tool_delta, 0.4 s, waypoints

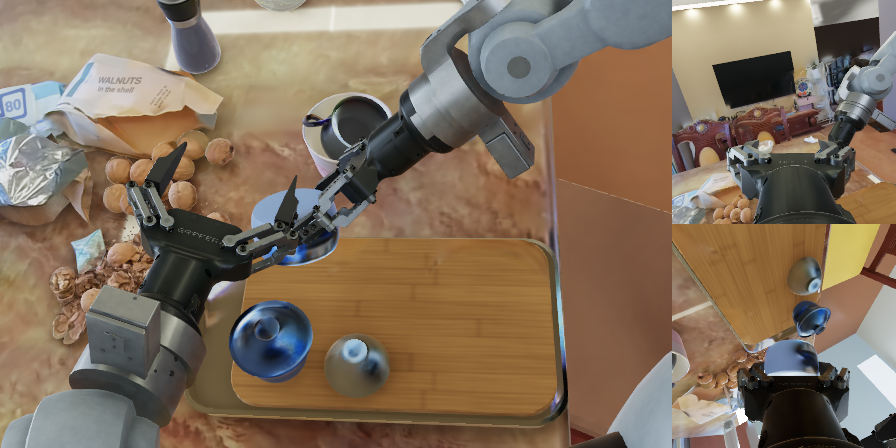R -120 689 469, -77 61 -18, -17 -47 -87, 86. L -145 549 448, 26 13 96, 94 21 -28, 101. Camera 853, -9 82 56, 99 11 0

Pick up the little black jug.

R517482527512493445459 L491480621496480516501
